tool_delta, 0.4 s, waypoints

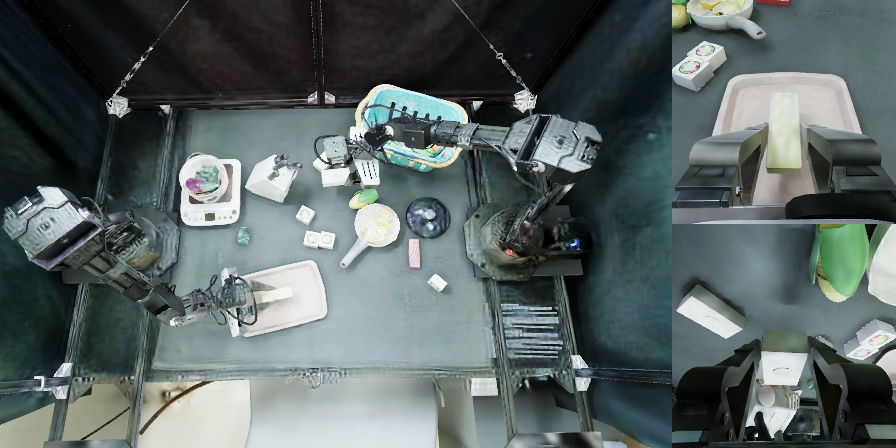R 26 929 433, -47 88 -9, 19 1 -98, 37. L -149 960 135, 86 46 22, 25 1 -97, 24. Camera 1015, 0 95 31, 100 0 0

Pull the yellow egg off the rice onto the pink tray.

R497484501499500499463 L496501502500500500476
